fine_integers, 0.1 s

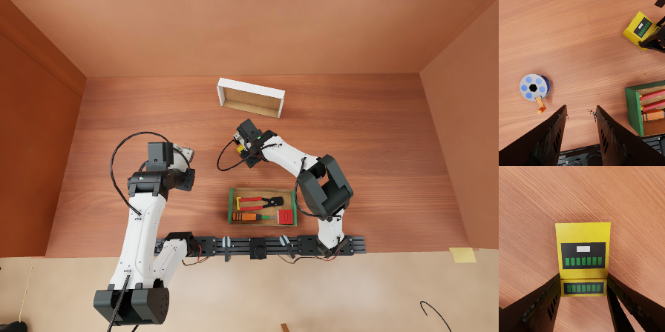R 348 11 22, 18 14 -97, 64 -77 1, 56. L 234 240 150, 33 -8 -94, -25 -97 -1, 41. Camera 39 25 878, 30 0 -95, -1 -100 0
34836,1105,2221,-28734,-10343,-3420,5592,23372,23982,14953,30366,-3868,5279,4074

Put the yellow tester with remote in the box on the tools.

34895,1322,2300,-28712,-10293,-3354,1613,23388,23972,14953,30364,-3879,5290,4028
